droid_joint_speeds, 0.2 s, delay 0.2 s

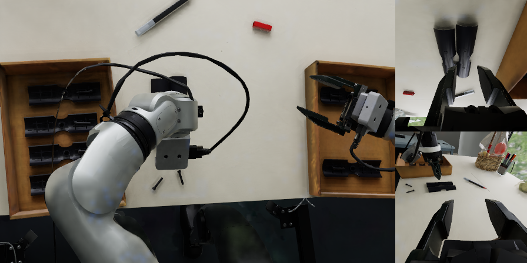R joints -57 -74 80 17 69 -33 43, 319 -125 125, 41 88 -25, 90 -36 23, 50. L joints -101 54 -108 4 19 -31 -46, 300 108 47, 17 0 -99, -3 100 -1, 33. Camera 161 223 847, 13 -21 -97, -2 -98 21

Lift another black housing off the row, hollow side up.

[0.00, 0.00, 0.00, 0.00, 0.00, 0.00, 0.00, 0.39, 0.02, 0.01, 0.05, -0.02, 0.00, 0.01, -0.03, 0.60]
